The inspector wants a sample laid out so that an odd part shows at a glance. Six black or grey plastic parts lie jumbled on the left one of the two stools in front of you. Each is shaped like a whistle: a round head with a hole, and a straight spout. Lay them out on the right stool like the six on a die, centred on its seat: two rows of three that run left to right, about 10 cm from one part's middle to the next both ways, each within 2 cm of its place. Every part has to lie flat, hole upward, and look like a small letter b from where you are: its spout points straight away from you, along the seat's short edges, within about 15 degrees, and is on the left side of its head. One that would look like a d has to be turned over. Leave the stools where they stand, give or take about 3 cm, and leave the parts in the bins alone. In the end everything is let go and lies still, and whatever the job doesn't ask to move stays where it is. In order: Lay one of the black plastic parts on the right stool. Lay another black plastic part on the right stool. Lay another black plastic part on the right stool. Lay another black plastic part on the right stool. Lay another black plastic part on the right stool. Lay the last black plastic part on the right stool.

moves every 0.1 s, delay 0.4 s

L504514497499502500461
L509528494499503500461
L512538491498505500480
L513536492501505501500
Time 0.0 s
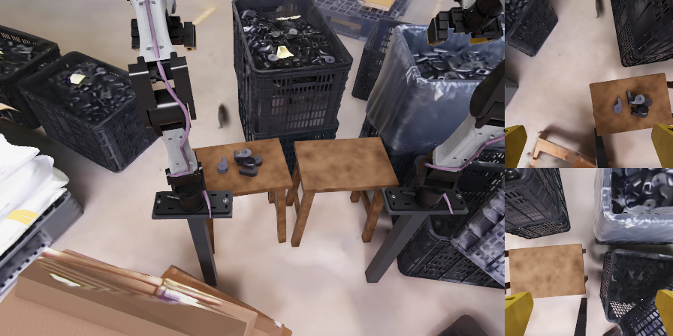C550 R624624455503588548600497500094 L444625455500588547600498503094

L512532495503506502500
L512533496503506502500
L512533497503506502500
L512534498503506501500
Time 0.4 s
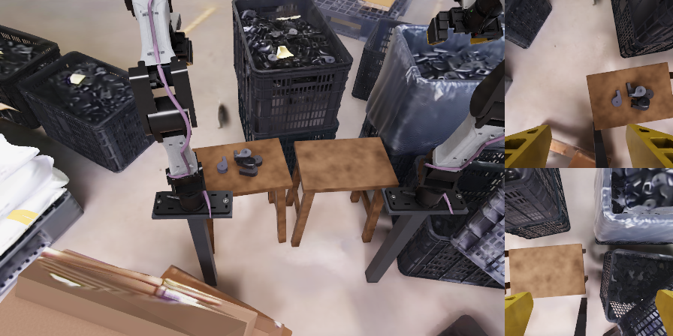C550 R624624455503588548600497500094 L447636452502590543600497500056

L512534497503505501500
L512534497503505501500
L512534497502506501500
L512534498502505501500
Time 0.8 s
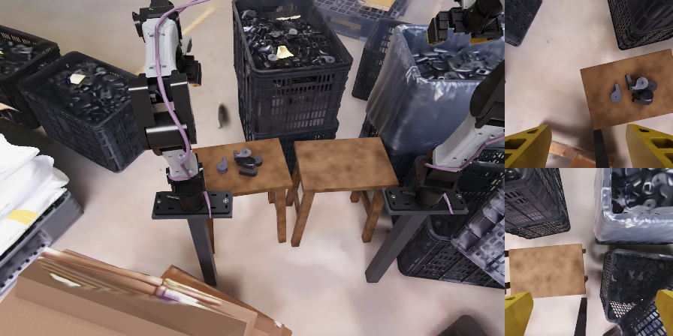C550 R624624455503588548600497500094 L451650448504591541600498494056

L512535498502505501500
L512535497503505501500
L512535497503505501500
L512534498503504501500
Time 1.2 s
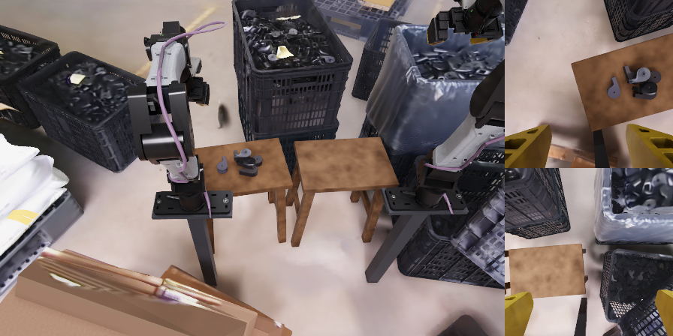C550 R624624455503588548600497500094 L455663445507592539599498488056

L512534499503504500500
L512535499503503500500
L512536499502503500500
L513537499502504500500
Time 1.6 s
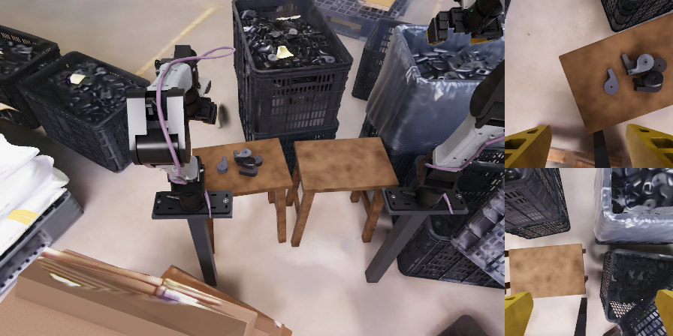C550 R624624455503588548600497500094 L459677442508593536598499481056

L513537499502503500500
L513537499502503500500
L509523503503501499500
L508520505504501499500
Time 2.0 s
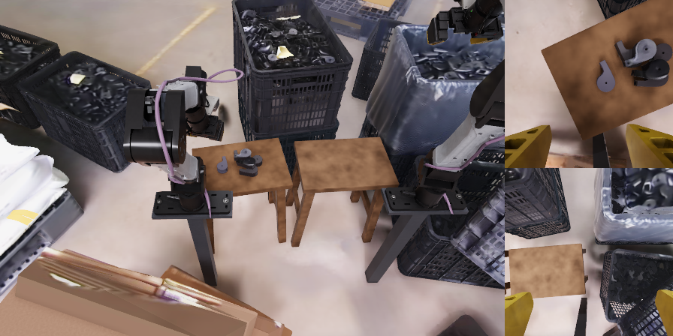C550 R624624455503588548600497500094 L463690438510593535597499475056

L508517507504501499500
L509522503
L506516502
L504512505503500499500
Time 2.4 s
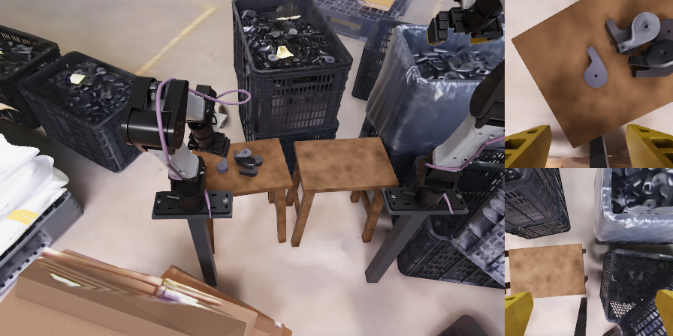C550 R624624455503588548600497500094 L467702436511594532596498470056

L503509508503500499500
L503511505
L503511503
L503510502
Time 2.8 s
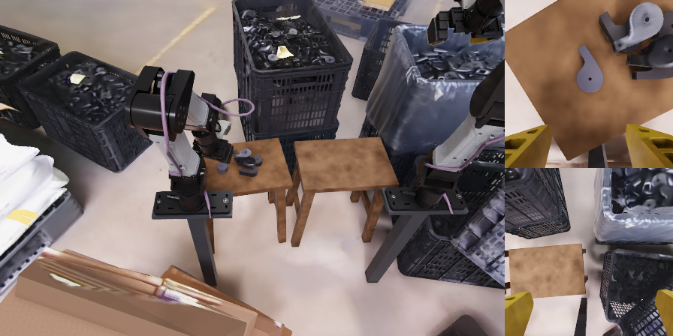C550 R624624455503588548600497500094 L469709435512594532595498468056

L503509502
L503509502
L502509502
L501506501
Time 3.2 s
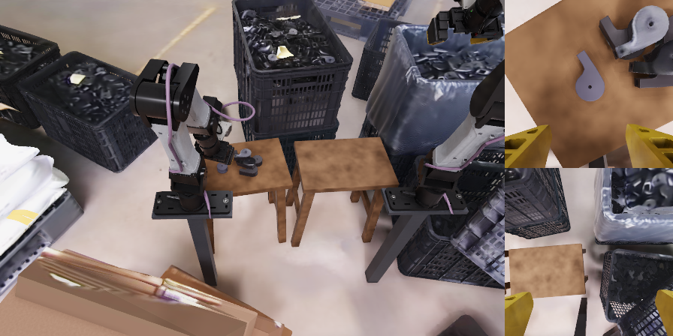C550 R624624455503588548600497500094 L470712437513594533595499468056

L501504500
hold
L500502498
L500502496
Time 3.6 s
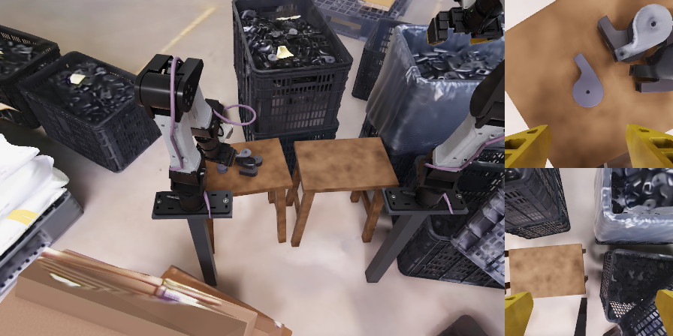C550 R624624455503588548600497500094 L471715438513593533594499467056

L499503495
L499502496
L499502497
L500501498
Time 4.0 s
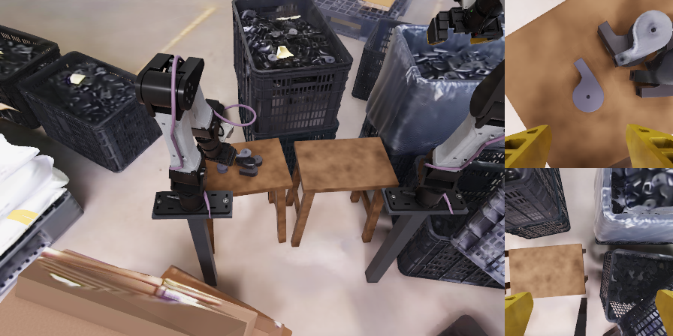C550 R624624455503588548600497500094 L471715439513593535594499467056

hold
hold
hold
hold
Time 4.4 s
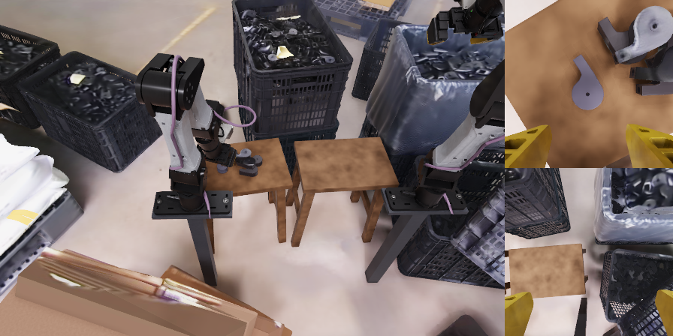C550 R624624455503588548600497500094 L471715438513593534595499468056

L501510502
L501520506499501500500
L502526510
L504521517504501499500
L505512524508501499500
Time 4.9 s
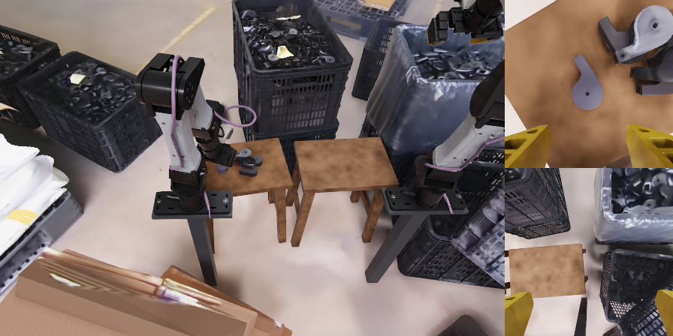C550 R624624455503588548600497500094 L471716438513593534595498468056

L506507527509501498500
L506504527509501498500
L505504524507501498500
L504504520506501499500
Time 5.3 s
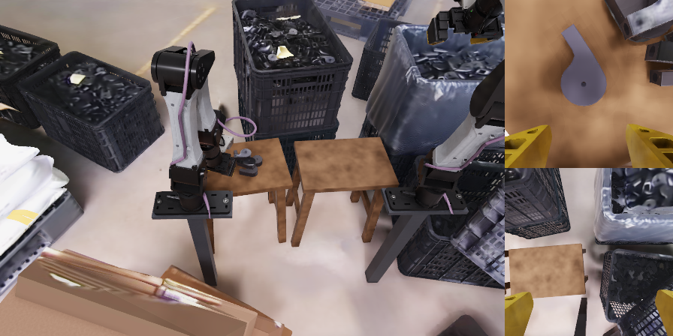C550 R624624455503588548600497500094 L470725435511596526595498468056

L503503517505501499500
L503503515505501499500
L503504514504501499500
L503504514504501500500
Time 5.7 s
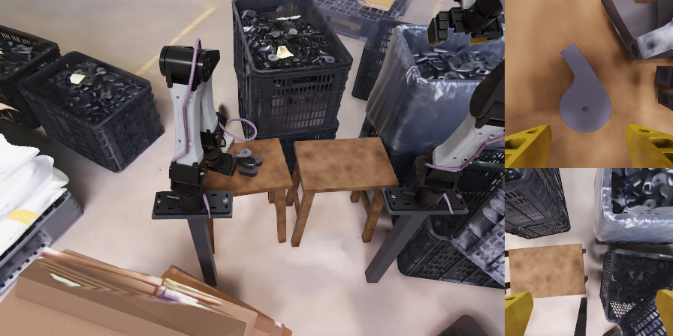C550 R624624455503588548600497500094 L471729438512595529595498468056

L502502513504501500500
L502499512504501499500
L502498510504501499500
L502498509503501499500
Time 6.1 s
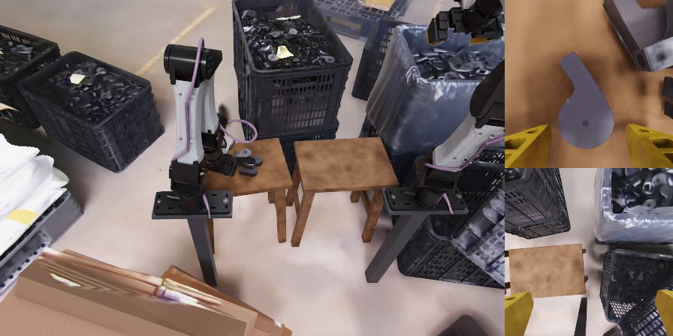C550 R624624455503588548600497500094 L471731440512595530595498468056

L502498508
L501499507
L501499507
L501499505
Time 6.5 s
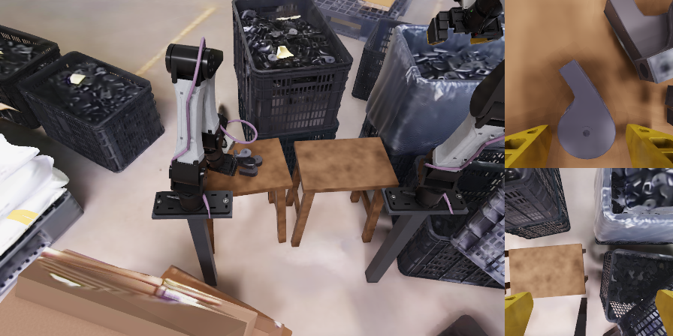C550 R624624455503588548600497500094 L472731441512594531595498468056

L501499502
hold
hold
hold
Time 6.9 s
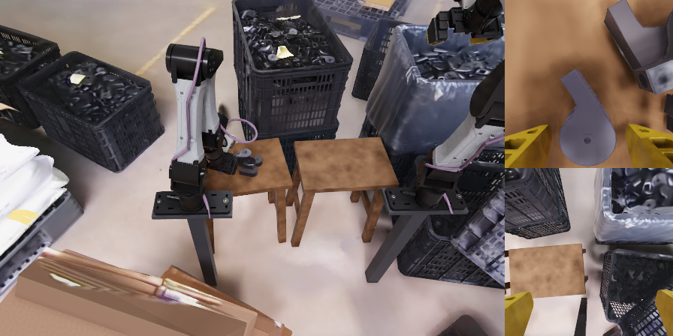C550 R624624455503588548600497500094 L472731442513594533595498468056

L501500500500500500474
L501500500500500500474
L500500500500500500486
L500500500500500500495
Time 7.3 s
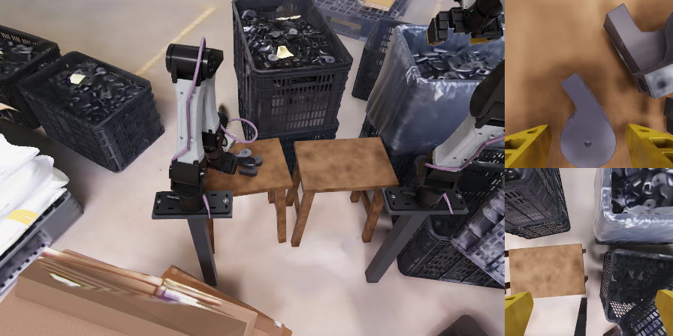C550 R624624455503588548600497500094 L472731443513594533594499467056

L500500500500500500495
L500500500500500500495
L500488500500500500505
L500475500
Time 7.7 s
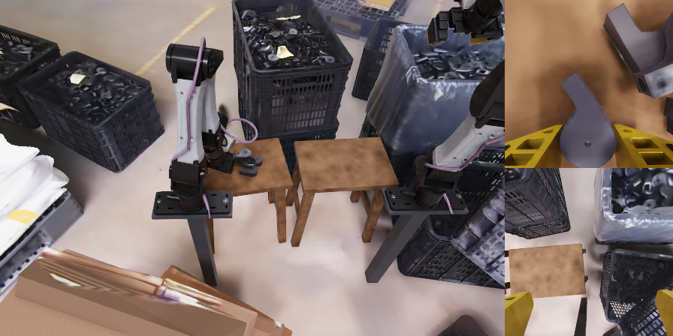C550 R624624455503588548600497500094 L472731443513594533594499467036

L500455499
L499444496
L498463489495500501500
L497487484491500502500
L496507479489500502500
L496508482491500502500
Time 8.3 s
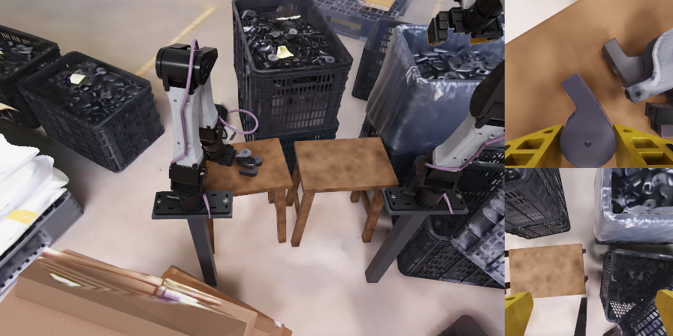C550 R624624455503588548600497500094 L473721446514591538594499467036

L498504490495500501500
L498502493497500501500
L499501496
L499500498
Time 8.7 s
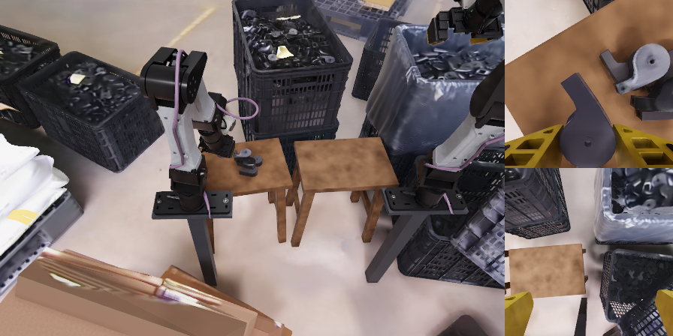C550 R624624455503588548600497500094 L472714445513592536594499467036

hold
hold
hold
hold
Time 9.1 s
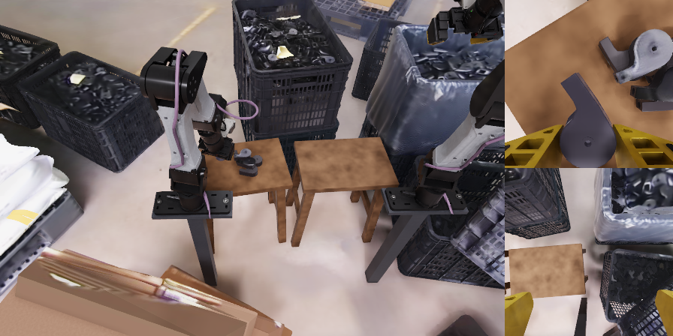C550 R624624455503588548600497500094 L472714443513594533594499467036

R491510501502495504490 L503485501499499497500
R482521501504490508490 L506471501497499493500
R473529501507486512495 L519466505495498486500
R468525504510484513500 L531470507492497481500
R467519508514483514500 L541483502487496477500
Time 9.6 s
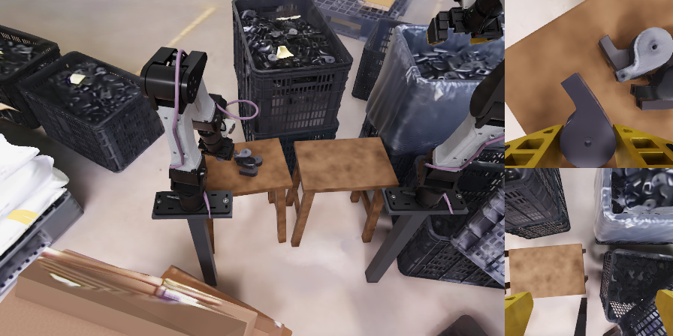C550 R624624455503588548600497500092 L472714442513594532594499467036

R466517510515482515500 L546489499484495475500
R465519510515481515500 L550491500484495474500
R465518510515481516500 L552489503486495473500
R465517510515481516500 L552487506487495472500
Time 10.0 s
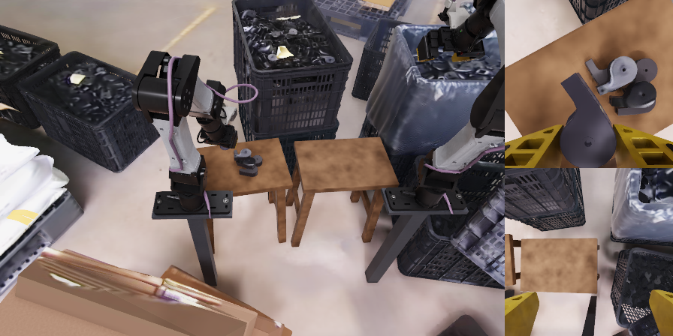C550 R618636454489588547599507510085 L477704446523592532594487468036

R464516509515481516500 L553486509488495472500
R464516508516480516500 L554484512489494471500
R464516508516480516500 L555482514490494471500
R462515507516480516500 L555480515490494471500
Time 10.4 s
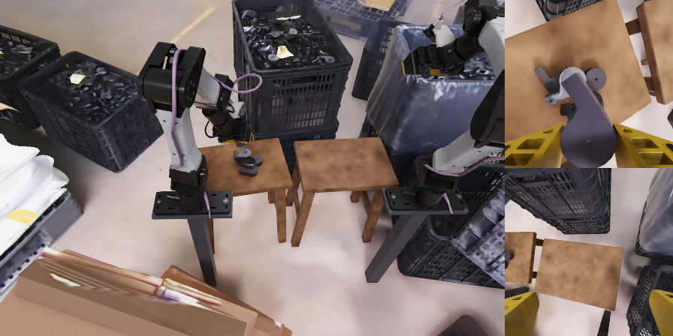C550 R609647454470581550595520525085 L490703446543588521589463475036

R462514507516480516500 L555479516490495470500
R463515507516480517500 L555478517491495470500
R464517507515480517500 L555478517491495470500
R464517506515480517500 L555476518491495470500
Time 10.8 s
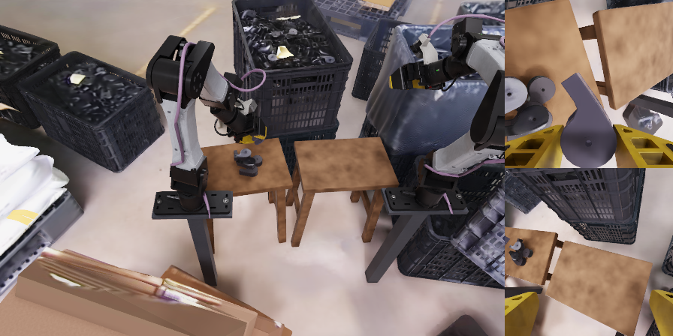C550 R601658455451572550586531540085 L504701447562578513579440486036

R464515506516480517500 L556474519492496469500
R465514505517481517500 L555472520493496469500
R465513505517481517500 L555470519493496469500
R466513504517481518500 L554468519493496469500
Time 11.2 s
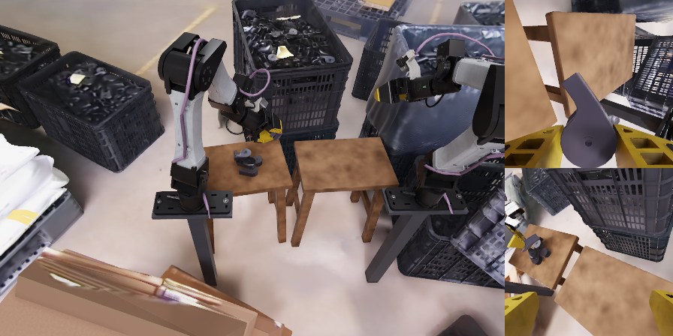C550 R591668456434560545573539556085 L519699450578562509562422499036

R467511505516481518500 L553466519494496468500
R476501504514486514500 L538469516497497475500
R477497503514487513500 L533469513498497477500
R478495502514488513500 L530469512499498478500
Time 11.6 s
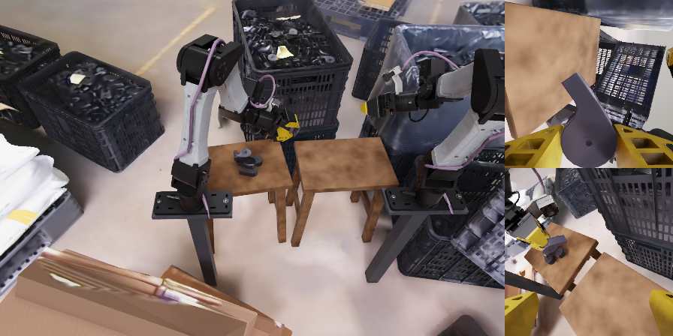C550 R582679456420546537557543570085 L534697453590543508542410512036

R477502498510487513500 L530474511499498479500
R482501496507490510500 L523481507499499484500
R484494498508491508500 L513483506500498489500
R485492498507493507500 L506485506502498492500
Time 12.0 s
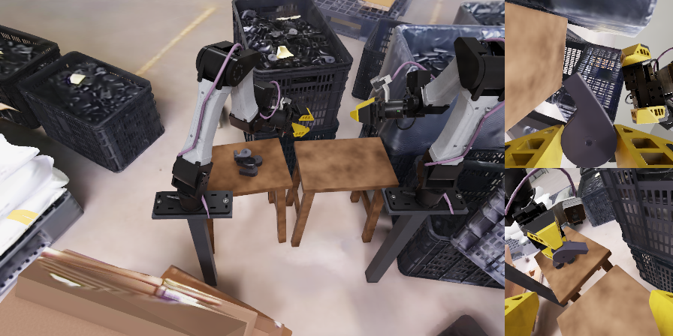C550 R574684458411533531543542580085 L546693456597524510521405521036

R485495497505493507500 L504488506503499494500
R486496497503494506500 L503492504503499496500
R487496497503494505500 L503494503503500496500
R488495497503495505500 L503495503503500497500
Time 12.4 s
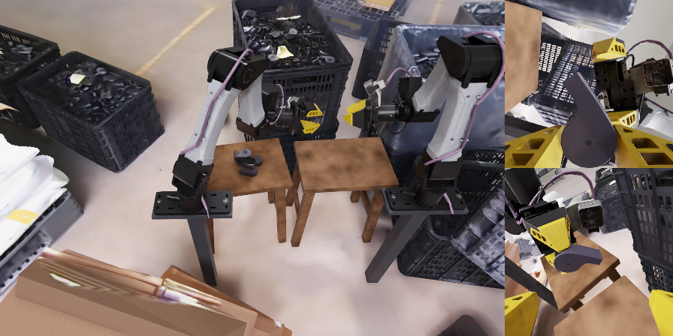C550 R570687459407525526534540585085 L552689457599512510510404525036

R488496497502495505500 L503496502503500497500
R490497498502495504500 L502498501
R492496497502496503500
R495495498502496503500
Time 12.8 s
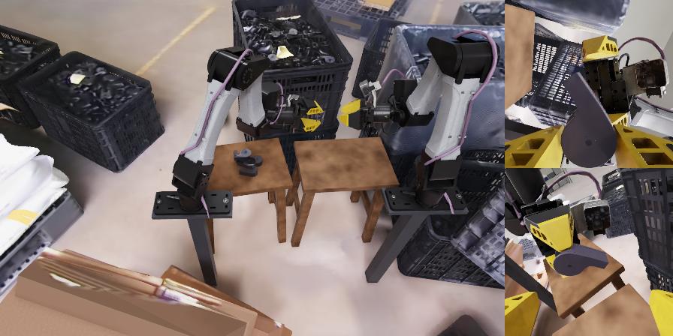C550 R566687459405521523530539587085 L553688458599510511507403524036

R496495498501496503500
R497496497501497502500
R497497496500497502500
R497497496500497502500
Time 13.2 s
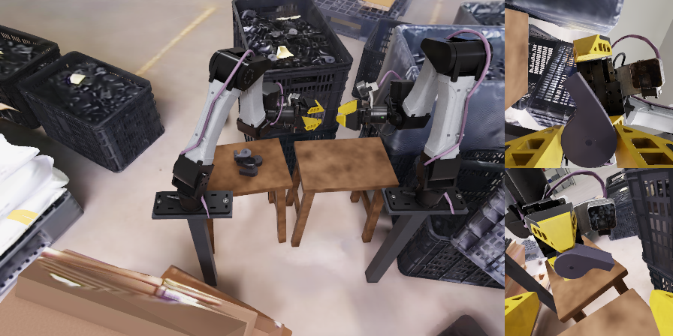C550 R564688459404519522528539588085 L553687459599507511505403522036

R497498496500497502500
R498499497
R499500498
hold
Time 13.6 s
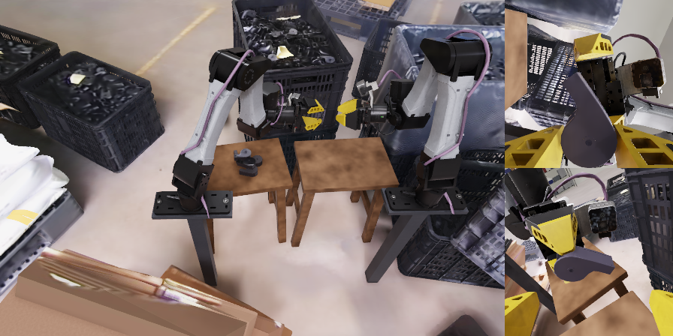C550 R564687459404518522527538588085 L553687459599507511504403522036

hold
hold
hold
R491501502
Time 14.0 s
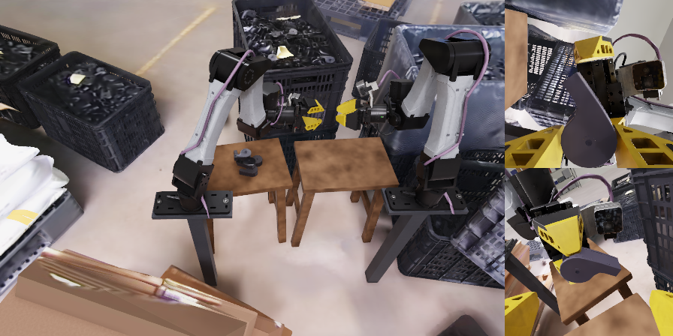C550 R563687459403517520525538589085 L553687459599507511505403522036

R483502503
R478503505
R481502508
R486501511502504500500
R493499511502505500500
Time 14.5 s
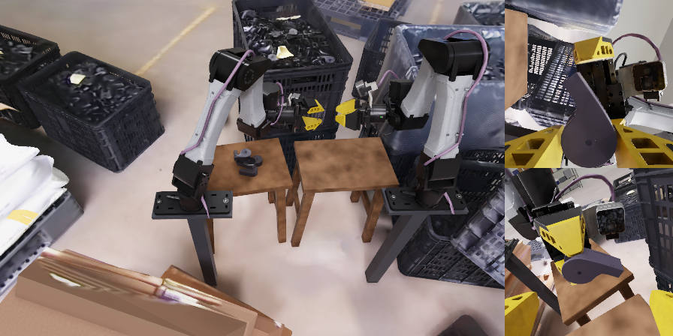C550 R561687458403516518523539589085 L553687459599507511505403522036

R494500511502505500500
R495499510502505499500
R493500509502504499500
R493500508502504499500
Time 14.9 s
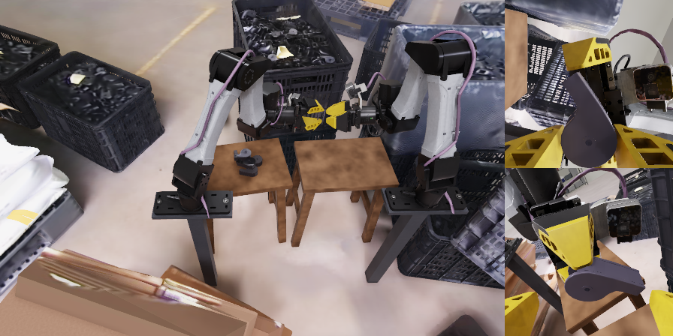C550 R555688457402516515520540589085 L553687459599507511505403522036

R494501509502504499500
R494502509501504499500
R496501509501504499500
R498501508501504499500
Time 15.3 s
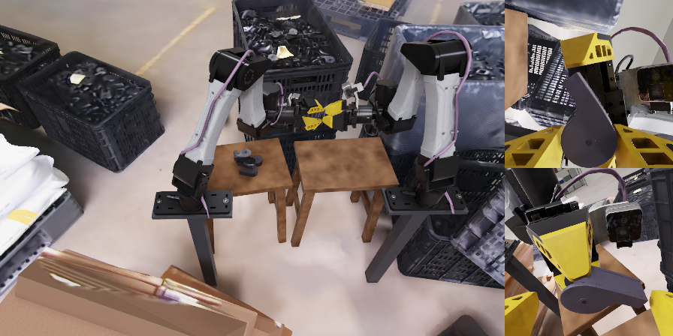C550 R552688458403516516521539590085 L553687459599507511505403522036

R500500507501504500500
R501501506501504500500
R501501506501503499500
R501500506501503499500
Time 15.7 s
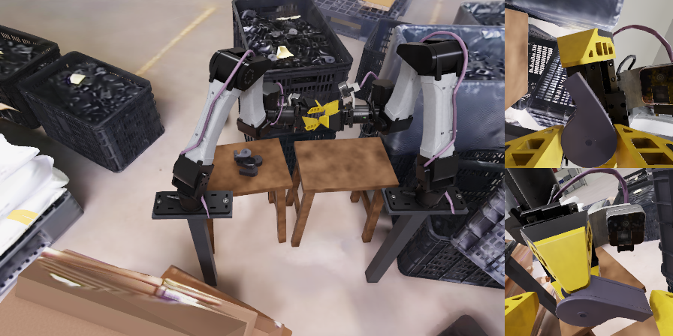C550 R550688459403516516521539590085 L553687459599507511505403522036

R501499505501503499500
R501499504
R500499502
hold
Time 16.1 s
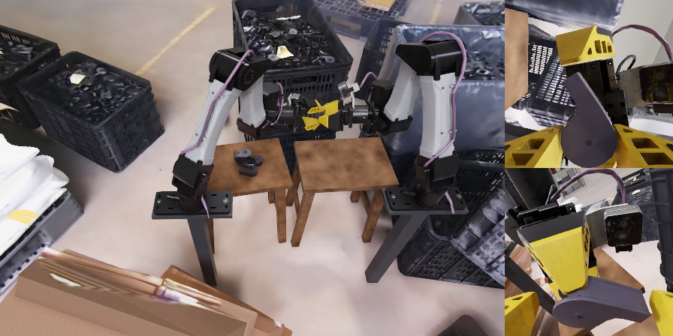C550 R550689459403516517522539590085 L553687459599507511505403522036

hold
hold
hold
hold
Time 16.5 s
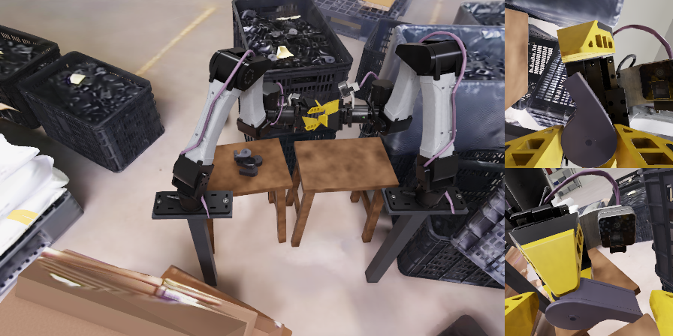C550 R550689461403516519524538589085 L553687459599507511505403522036

R500498499
R500498500
hold
hold
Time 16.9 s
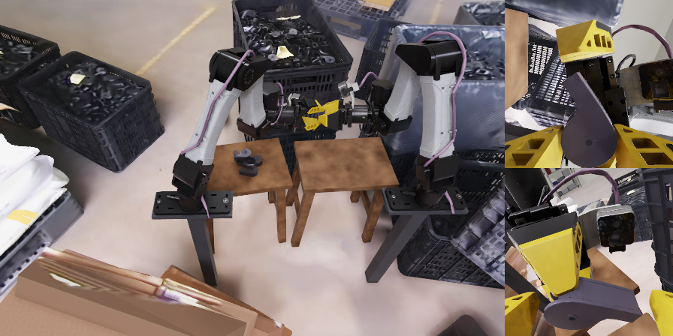C550 R550689461403517520525539589085 L553687459599507511505403522036

hold
R500500499500499500471
R500500499500499500471
R500500499500499500485
R500500499500500500494
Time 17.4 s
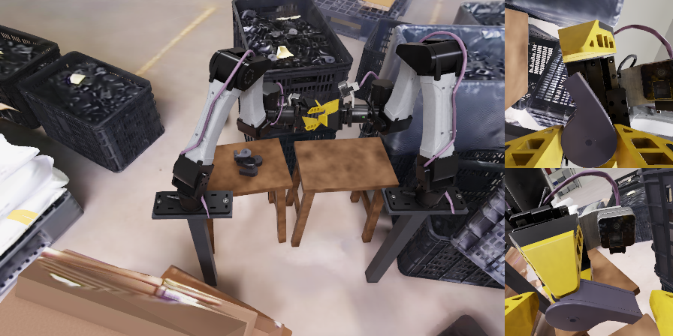C550 R550689461403517520525538589085 L553687459599507511505403522036

R500499499500500501494
R500500499500500501494
R500500499500500501504 L500500500500500500524
R500500499 L500500500500500500524
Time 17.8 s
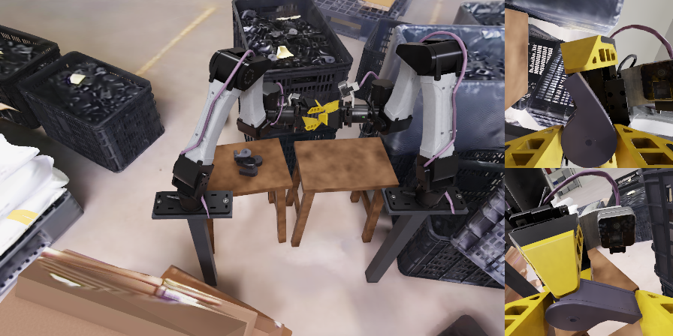C550 R550689461403517520525538589063 L553687459599507511505403522036

L500500500500500500515
hold
R501502498
R501503499
R510502497499499499500 L492499499
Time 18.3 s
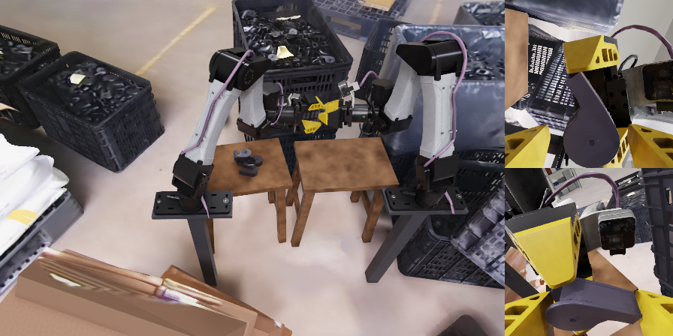C550 R550688461403516520524537590063 L553687459599507511505403522059

R519501496 L485499499
R525504496501496491500 L475499497499500503500
R527503499505492484500 L467496495499500505500
R525504499508488479500 L464494495498501510500
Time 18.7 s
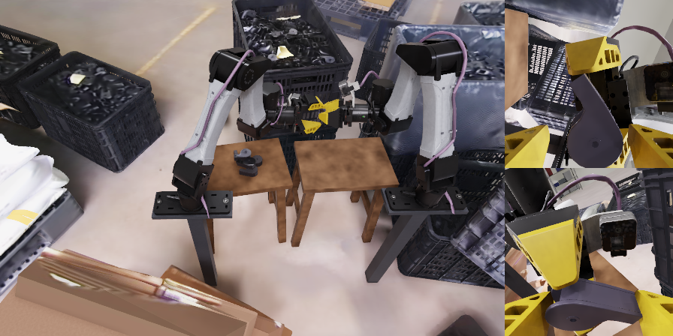C550 R550688460403515519524537590063 L553687459599507511505403522059

R524513496506486476500 L466492495498502514500
R528525488502485473500 L468498494497503519500
R531528484501484471500 L467510490493503522500
R533525485503484469500 L465521486490503524523
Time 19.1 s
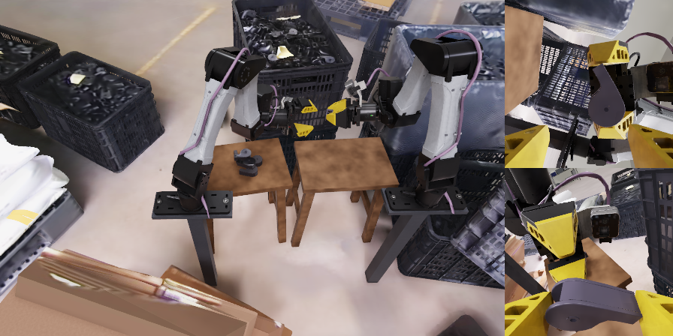C550 R557687461404522518525532591063 L546690458598513513509404526059

R533522485504483468500 L464525486488502525523
R533522483503483469500 L464522488489501525513
R532522481501484470500 L464518489490501525500
R533522483501485471500 L463516489491501525500
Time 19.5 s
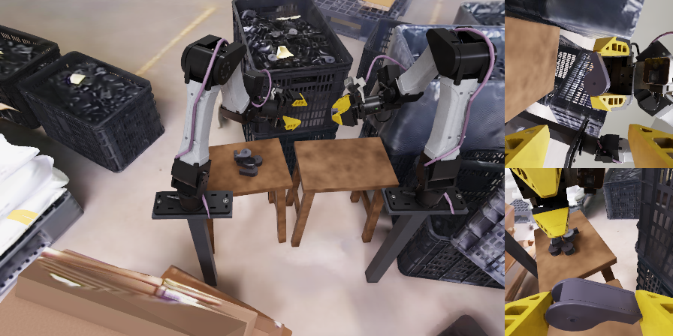C550 R563692464409541510520520596063 L537687459595528513524406525065

R533522487501485471500 L462516488491501525500
R533522489501486471500 L461516487490500525500
R534521490502486471500 L461515487490500525500
R534519490502486471500 L461513488491500525500
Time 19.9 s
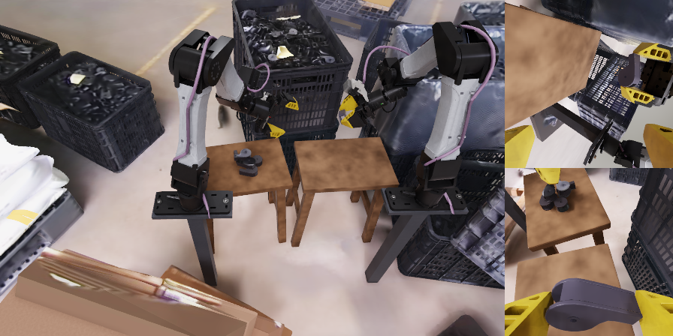C550 R571696464423564504510507599063 L528693458586550509545417532083

R534518492502486471500 L460511488491500525500
R532517494502485472500 L460511488491500525500
R532517494502485472500 L459511488491499525500
R532517493502485471500 L459512487490499525500
